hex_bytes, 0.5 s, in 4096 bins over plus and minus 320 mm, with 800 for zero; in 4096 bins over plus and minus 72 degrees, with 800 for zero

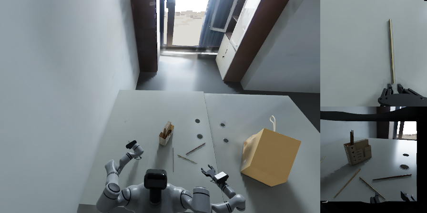R 378 1193 297, -33 55 76, 92 2 39, 62. L -221 1323 440, -13 98 17, 81 1 59, 19. Camera 1349, 0 78 63, 100 0 0

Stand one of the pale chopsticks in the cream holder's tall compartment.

8008008008008008000008C78008838017FD802B09
